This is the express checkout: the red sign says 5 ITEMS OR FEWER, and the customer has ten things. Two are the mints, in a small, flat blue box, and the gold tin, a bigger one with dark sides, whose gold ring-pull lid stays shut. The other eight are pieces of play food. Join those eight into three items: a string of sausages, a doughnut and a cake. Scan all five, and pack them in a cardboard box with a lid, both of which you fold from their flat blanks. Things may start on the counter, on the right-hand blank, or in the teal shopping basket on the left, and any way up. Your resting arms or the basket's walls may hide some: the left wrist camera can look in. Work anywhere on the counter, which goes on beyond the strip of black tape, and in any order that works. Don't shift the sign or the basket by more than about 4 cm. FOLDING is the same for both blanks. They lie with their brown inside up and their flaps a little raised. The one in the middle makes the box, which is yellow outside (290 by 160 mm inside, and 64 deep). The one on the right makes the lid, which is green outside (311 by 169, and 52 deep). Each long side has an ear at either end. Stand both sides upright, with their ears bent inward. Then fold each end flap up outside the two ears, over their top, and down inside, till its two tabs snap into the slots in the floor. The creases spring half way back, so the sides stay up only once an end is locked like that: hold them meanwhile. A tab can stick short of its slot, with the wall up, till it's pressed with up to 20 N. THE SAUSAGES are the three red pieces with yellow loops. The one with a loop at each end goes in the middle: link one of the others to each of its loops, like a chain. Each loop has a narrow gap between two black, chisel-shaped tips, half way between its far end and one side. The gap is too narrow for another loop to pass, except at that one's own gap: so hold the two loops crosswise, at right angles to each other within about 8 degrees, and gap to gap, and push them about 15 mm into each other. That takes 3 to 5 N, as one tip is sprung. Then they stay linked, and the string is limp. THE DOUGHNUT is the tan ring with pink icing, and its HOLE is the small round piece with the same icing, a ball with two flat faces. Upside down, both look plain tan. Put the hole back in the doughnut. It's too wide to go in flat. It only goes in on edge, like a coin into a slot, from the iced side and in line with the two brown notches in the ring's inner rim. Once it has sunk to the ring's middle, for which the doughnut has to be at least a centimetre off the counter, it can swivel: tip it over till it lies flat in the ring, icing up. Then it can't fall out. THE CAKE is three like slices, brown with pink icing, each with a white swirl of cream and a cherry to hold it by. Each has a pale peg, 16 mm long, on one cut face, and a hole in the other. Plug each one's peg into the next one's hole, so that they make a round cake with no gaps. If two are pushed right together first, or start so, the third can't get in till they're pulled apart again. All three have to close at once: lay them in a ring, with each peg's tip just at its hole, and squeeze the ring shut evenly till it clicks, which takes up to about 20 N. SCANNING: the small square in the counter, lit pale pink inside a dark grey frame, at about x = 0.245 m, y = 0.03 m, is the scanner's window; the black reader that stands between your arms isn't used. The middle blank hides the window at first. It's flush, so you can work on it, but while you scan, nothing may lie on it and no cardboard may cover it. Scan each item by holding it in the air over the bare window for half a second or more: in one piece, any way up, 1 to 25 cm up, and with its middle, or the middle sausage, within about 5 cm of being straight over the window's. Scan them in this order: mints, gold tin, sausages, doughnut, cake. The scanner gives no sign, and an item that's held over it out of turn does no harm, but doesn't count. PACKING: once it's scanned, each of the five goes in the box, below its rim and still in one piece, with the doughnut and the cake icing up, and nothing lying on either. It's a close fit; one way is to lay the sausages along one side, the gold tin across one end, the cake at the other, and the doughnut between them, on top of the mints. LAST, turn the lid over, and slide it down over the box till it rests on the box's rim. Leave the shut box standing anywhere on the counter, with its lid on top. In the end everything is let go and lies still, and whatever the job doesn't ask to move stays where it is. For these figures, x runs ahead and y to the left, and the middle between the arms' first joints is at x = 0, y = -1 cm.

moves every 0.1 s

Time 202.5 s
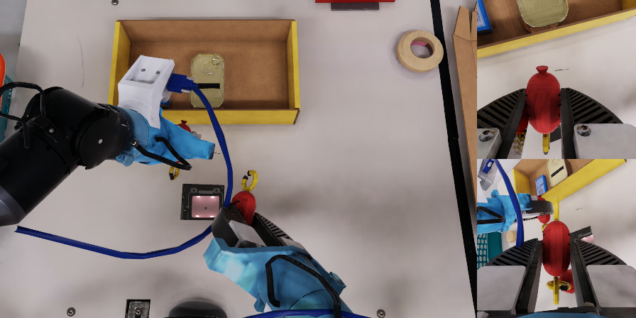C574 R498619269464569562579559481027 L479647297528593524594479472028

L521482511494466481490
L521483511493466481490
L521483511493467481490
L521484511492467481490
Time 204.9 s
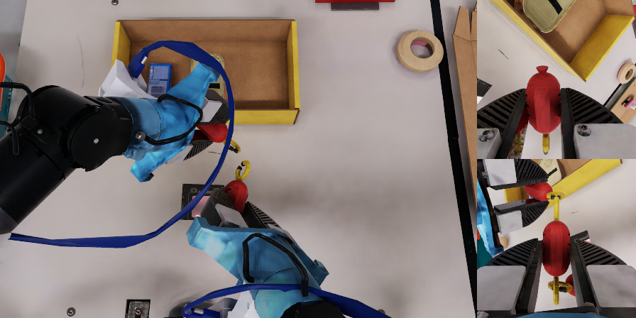C574 R496623273471573562581554476027 L491634302545583533558445561028

R503500502 L504491500503500497490
R503500502 L504493500502500498490
R502500502 L503496499
R502500502 L502498499
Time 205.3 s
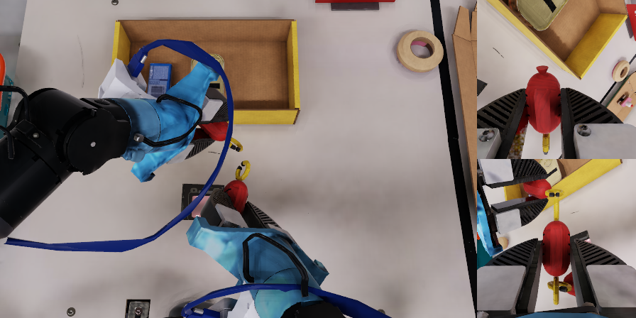C574 R496623273471573562581554476027 L492633302546582534557443560028

R503500502
R502500502
R502500502
R503500502
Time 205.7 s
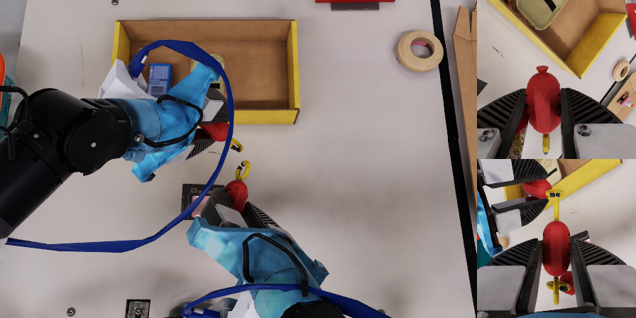C574 R496623273471573562581554476027 L492633301546582534557443560028

R503500502
R502500502
R502500502
R503500502
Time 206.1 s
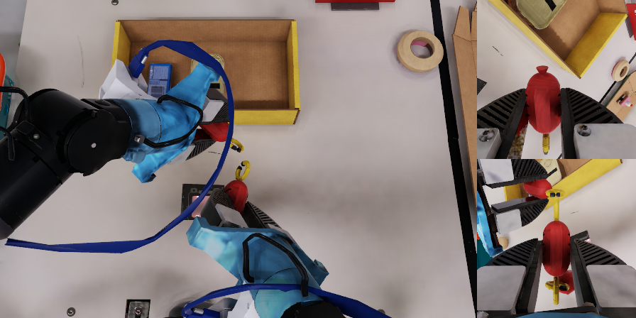C574 R496623273471573562581554476027 L492632301546582534556443560028

R503500502
R502500502
R502500502
R503500502
